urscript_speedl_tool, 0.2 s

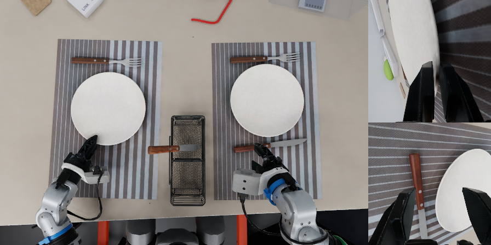R 179 623 -37, -20 84 51, -3 -52 85, 49. L -236 688 1, 34 49 80, -16 87 -46, 6. Camera 713, 1 100 7, 100 -1 0

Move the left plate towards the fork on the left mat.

speedl(in_tool([0.000, 0.000, 0.000, 0.00, 0.00, 0.00]), a=5) # right
rq_move(101) # right
speedl(in_tool([0.002, 0.003, 0.005, -0.03, 0.01, -0.02]), a=5) # left
rq_move(191) # left
